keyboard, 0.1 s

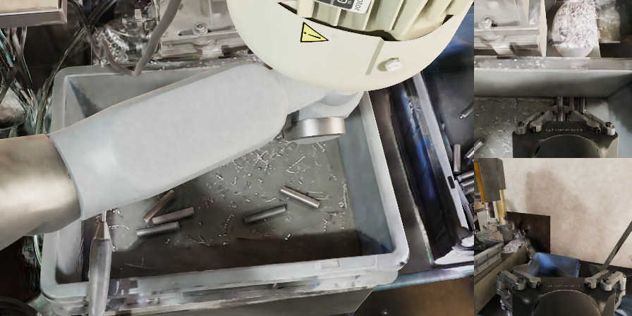R 644 440 158, -39 28 88, 91 0 41, 102. L 55 710 440, -4 90 43, 99 0 11, 10. Camera 730, 0 89 46, 100 0 0

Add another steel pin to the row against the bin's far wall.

L> z14
